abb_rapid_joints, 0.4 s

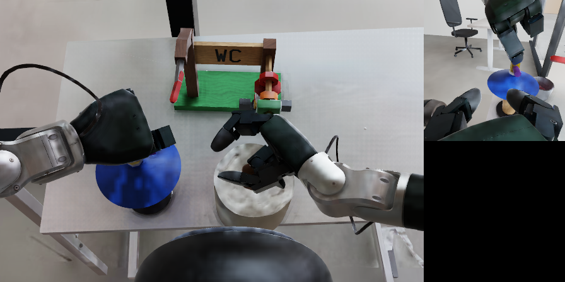R joints -66 -61 88 -23 69 2 -34, 263 13 179, -21 95 -25, 98 22 2, 33, tips -14 66 132, -16 107 129, -50 44 61. L joints -67 89 -71 -21 34 -19 7, 281 139 186, 16 9 -98, 22 -97 -5, 37, tips 29 63 122, 32 108 128, 53 42 46. Camera -8 5 766, 46 3 -89, 1 -100 -3
T_ROB_R: MoveAbsJ [-66.3,-60.8,87.7,-23.4,68.6,1.8,-33.9], vmax, fine, tool0;
T_ROB_R: g_MoveTo 32.6;
T_ROB_R: Set_thumb [-14.5,65.8,131.7];
T_ROB_R: Set_index [-15.7,107.5,129.4];
T_ROB_R: Set_middle [-50.0,43.9,61.3];
T_ROB_L: MoveAbsJ [-67.3,89.5,-70.6,-21.4,33.8,-19.4,7.0], vmax, fine, tool0;
T_ROB_L: g_MoveTo 37.3;
T_ROB_L: Set_thumb [28.6,62.6,122.1];
T_ROB_L: Set_index [31.8,108.0,127.7];
T_ROB_L: Set_middle [52.8,41.5,46.1];

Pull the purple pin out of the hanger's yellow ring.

T_ROB_R: MoveAbsJ [-69.9,-45.4,85.3,-15.2,72.9,8.6,-39.3], vmax, fine, tool0;
T_ROB_R: g_MoveTo 29.6;
T_ROB_R: Set_thumb [-14.5,65.3,131.8];
T_ROB_R: Set_index [-15.8,107.8,129.5];
T_ROB_R: Set_middle [-50.0,43.9,61.2];
T_ROB_L: g_MoveTo 0.0;
